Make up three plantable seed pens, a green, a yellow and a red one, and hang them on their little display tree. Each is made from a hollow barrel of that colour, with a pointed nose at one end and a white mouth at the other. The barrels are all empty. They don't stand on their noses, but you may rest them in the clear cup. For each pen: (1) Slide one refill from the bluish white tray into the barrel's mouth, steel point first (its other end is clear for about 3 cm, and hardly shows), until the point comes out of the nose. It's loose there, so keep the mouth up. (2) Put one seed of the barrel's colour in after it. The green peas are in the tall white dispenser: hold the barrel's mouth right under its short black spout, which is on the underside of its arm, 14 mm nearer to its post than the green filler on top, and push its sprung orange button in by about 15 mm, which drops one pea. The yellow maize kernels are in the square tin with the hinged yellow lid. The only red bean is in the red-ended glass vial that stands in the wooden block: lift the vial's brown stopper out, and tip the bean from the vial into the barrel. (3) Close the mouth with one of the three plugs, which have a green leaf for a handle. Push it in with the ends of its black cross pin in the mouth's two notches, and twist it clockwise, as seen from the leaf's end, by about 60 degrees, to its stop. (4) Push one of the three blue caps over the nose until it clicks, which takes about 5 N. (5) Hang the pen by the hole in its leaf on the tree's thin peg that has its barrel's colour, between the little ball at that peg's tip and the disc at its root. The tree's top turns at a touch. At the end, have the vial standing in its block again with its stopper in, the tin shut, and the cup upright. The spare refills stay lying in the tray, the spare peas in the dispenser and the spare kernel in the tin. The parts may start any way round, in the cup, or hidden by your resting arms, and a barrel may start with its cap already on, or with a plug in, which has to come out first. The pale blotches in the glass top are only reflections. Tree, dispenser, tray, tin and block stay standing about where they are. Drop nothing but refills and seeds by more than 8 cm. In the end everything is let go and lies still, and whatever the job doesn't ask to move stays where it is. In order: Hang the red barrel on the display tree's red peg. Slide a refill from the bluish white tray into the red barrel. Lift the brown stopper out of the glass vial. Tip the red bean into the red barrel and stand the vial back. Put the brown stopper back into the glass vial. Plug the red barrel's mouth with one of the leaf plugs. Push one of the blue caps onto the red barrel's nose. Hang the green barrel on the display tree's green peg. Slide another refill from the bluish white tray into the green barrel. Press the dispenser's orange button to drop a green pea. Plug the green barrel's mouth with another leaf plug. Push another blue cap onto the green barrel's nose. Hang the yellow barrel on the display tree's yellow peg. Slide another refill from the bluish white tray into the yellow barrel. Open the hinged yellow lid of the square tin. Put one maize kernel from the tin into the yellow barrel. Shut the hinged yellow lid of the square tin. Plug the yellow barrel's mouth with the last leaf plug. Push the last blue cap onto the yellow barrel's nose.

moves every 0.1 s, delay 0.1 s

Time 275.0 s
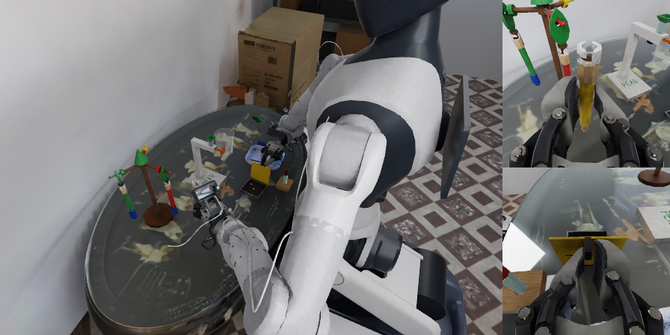C544 R508724484448517416415499552009e576643527 L455685412439504579579500561016e512635302

R500503501501500500518
hold
hold
hold
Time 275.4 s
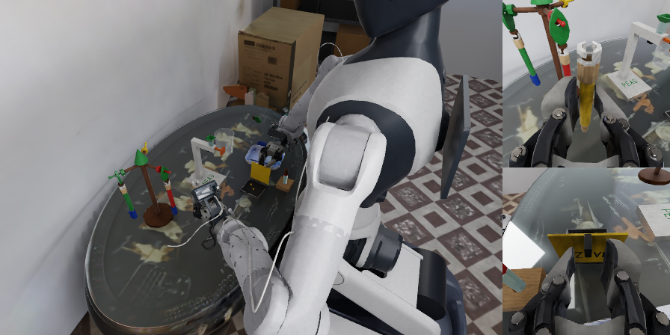C544 R508725484448517416415499552029e576644527 L455685412439504579579500561016e512635302

hold
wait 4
R508489513502500499487
R517478526503500498487
R508468519509501495491
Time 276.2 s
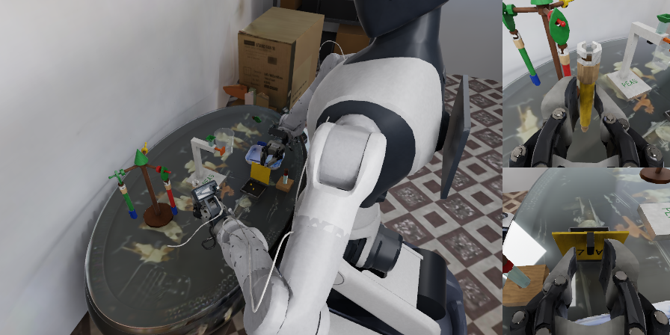C544 R510723487449519416414499552022e579640529 L455685412439504579579500561016e512635302

R497464499515501491500
R489457486515500492500
R490460485515499492500
R491468485515499492500e524478504
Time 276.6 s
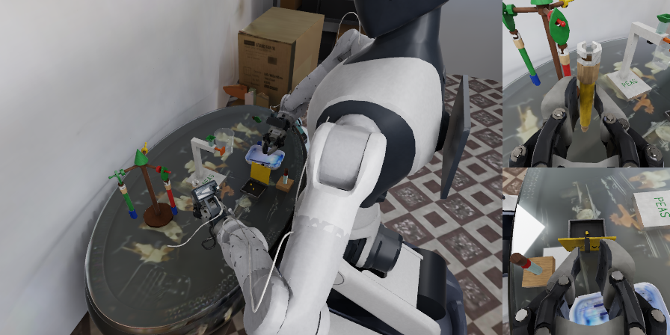C544 R510712488452544424415500553017e590624536 L455685412439504579579500561016e512635302

R491472485515499492500e516485502
R490478485515499492500
R490482485516499492500
R490490485516499491500
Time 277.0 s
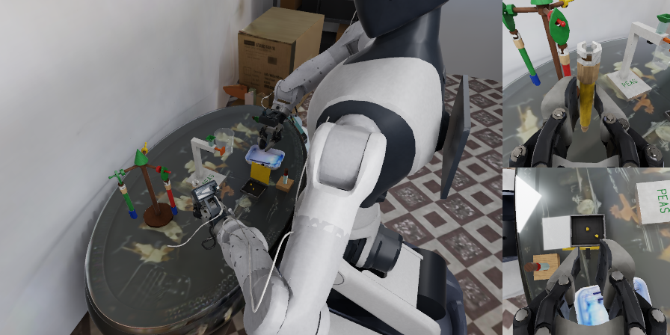C544 R507704484461567437415500553017e594617538 L455685412439504579579500561016e512635302

R491494484516499491500
R491500485516498491500
R492504485516498490500
R492511486517499490500
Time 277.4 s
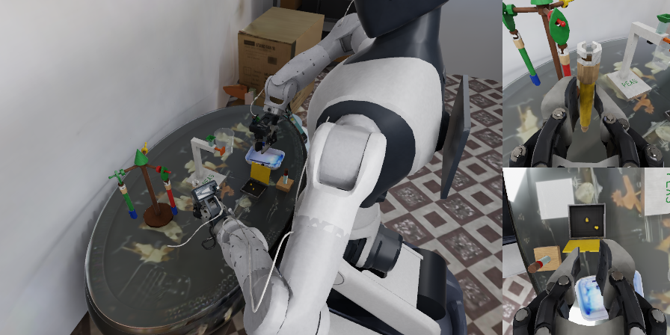C544 R504704479472585455415500552017e583612537 L455685412439504579579500561016e512635302

R492515486517499490500e454502487
R492522487516499490500e452508482
R492526486516500490500
R494531487516499490500
